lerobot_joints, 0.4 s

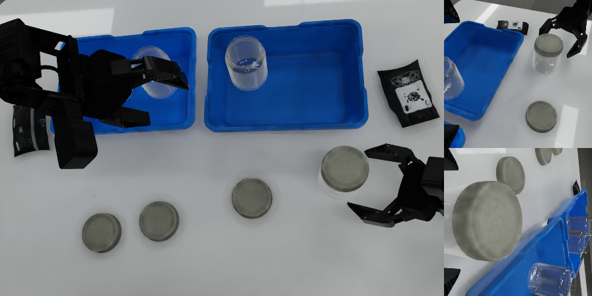R joints 3 -43 14 -54 -19 -33 64, 339 -293 54, 31 83 -46, 94 -35 -1, 100. L joints -59 48 -73 -108 -21 -16 -53, 407 -15 260, 11 -60 -79, -28 75 -60, 100. Camera 148 -190 841, 30 17 -94, 3 -99 -16
{"right_j1.pos": 2.6, "right_j2.pos": -42.5, "right_j3.pos": 14.4, "right_j4.pos": -54.2, "right_j5.pos": -18.8, "right_j6.pos": -33.5, "right_j7.pos": 64.0, "right_grip.pos": 100, "left_j1.pos": -59.3, "left_j2.pos": 47.6, "left_j3.pos": -73.2, "left_j4.pos": -107.8, "left_j5.pos": -21.5, "left_j6.pos": -15.6, "left_j7.pos": -52.7, "left_grip.pos": 100}

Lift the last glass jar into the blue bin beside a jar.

{"right_j1.pos": -0.5, "right_j2.pos": -39.5, "right_j3.pos": 16.6, "right_j4.pos": -52.8, "right_j5.pos": -15.9, "right_j6.pos": -32.7, "right_j7.pos": 61.9, "right_grip.pos": 60, "left_j1.pos": -59.3, "left_j2.pos": 47.6, "left_j3.pos": -73.2, "left_j4.pos": -107.8, "left_j5.pos": -21.5, "left_j6.pos": -15.6, "left_j7.pos": -52.7, "left_grip.pos": 100}
